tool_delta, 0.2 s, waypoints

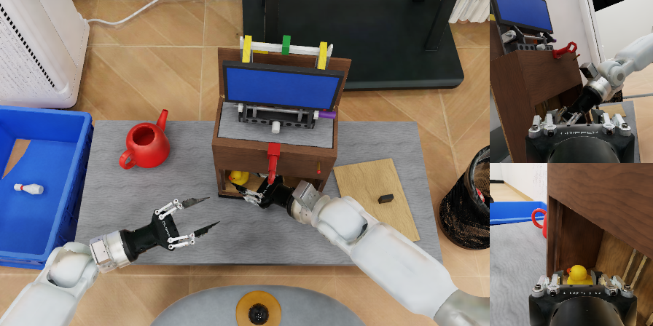R -15 999 437, -73 41 54, 55 -10 83, 45. L -75 899 310, 91 0 41, 40 21 -89, 55. Camera 1233, 0 90 43, 100 0 0

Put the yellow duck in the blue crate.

R501500507500500499501 L500500500500500500501
